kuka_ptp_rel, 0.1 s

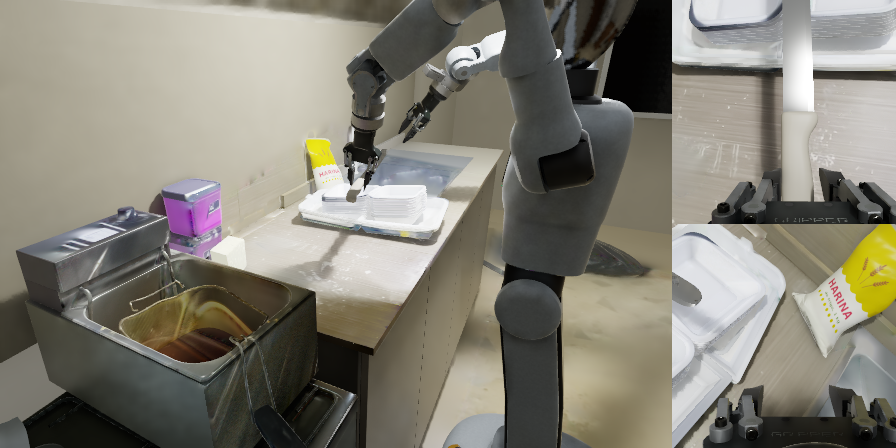R joints -62 -47 24 116 96 -33 -17, 476 -367 397, 59 4 -80, 54 -76 36, 56. L joints 87 73 -50 -108 -97 21 40, 442 86 347, 20 -27 -94, -98 -14 -17, 32. Camera 10 1097 685, 41 -83 -37, -90 -44 0

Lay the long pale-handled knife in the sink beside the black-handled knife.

R: PTP_REL {A1 0.86, A2 -2.84, A3 -0.51, A4 0.75, A5 -0.98, A6 2.28, A7 -2.34}
R: GRIP(55.7)
L: PTP_REL {A1 0.41, A2 0.38, A3 -0.33, A4 0.51, A5 -0.34, A6 0.20, A7 -0.02}
L: GRIP(0.0)
